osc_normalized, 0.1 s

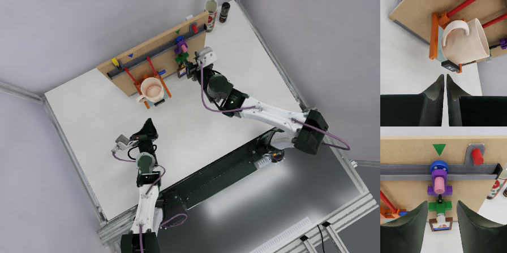R 460 -116 287, 100 -1 -1, -1 -100 0, 42. L 354 148 161, 97 -21 -12, -2 -58 81, 3. Camera 166 55 958, 10 -6 -99, -49 -87 1

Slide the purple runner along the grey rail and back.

[0.047, 0.013, 0.002, 0.000, 0.000, 0.000, 0.03, 0.000, 0.000, 0.000, 0.000, 0.000, 0.000, 0.94]
